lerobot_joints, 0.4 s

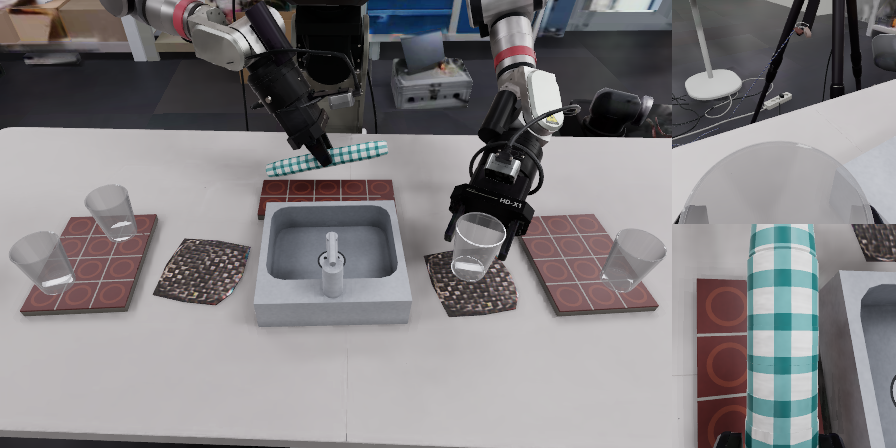R joints 1 -34 55 -126 -4 52 -122, 118 -2 108, 25 53 -81, 97 -8 25, 32. L joints 1 21 -2 -84 -48 -30 32, 357 230 128, 86 -45 -26, -47 -88 0, 66. Camera 811 32 600, -72 -1 -69, -2 100 0
{"right_j1.pos": 0.6, "right_j2.pos": -33.8, "right_j3.pos": 54.6, "right_j4.pos": -125.6, "right_j5.pos": -4.3, "right_j6.pos": 51.6, "right_j7.pos": -121.6, "right_grip.pos": 36, "left_j1.pos": 0.8, "left_j2.pos": 21.2, "left_j3.pos": -1.9, "left_j4.pos": -83.9, "left_j5.pos": -48.1, "left_j6.pos": -29.7, "left_j7.pos": 31.7, "left_grip.pos": 75}

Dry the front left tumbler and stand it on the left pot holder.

{"right_j1.pos": -9.3, "right_j2.pos": -26.5, "right_j3.pos": 54.6, "right_j4.pos": -119.8, "right_j5.pos": -11.9, "right_j6.pos": 71.2, "right_j7.pos": -121.6, "right_grip.pos": 0, "left_j1.pos": -2.0, "left_j2.pos": 18.3, "left_j3.pos": 0.2, "left_j4.pos": -76.1, "left_j5.pos": -47.1, "left_j6.pos": -34.0, "left_j7.pos": 36.4, "left_grip.pos": 28}
